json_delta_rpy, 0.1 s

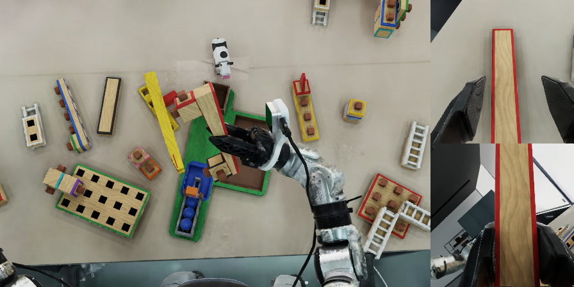R 323 2 205, 18 89 41, 75 15 -65, 31. L 319 451 60, 64 29 -71, 46 -89 5, 55. Camera 78 5 928, 31 -1 -95, -2 -100 0

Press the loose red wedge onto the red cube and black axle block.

{"right": {"grip": 0.00}, "left": {"position": {"x": 0.7, "y": -0.3, "z": 0.9}, "rotation": {"roll": 0.1, "pitch": -0.1, "yaw": -0.1}, "grip": 0.68}}
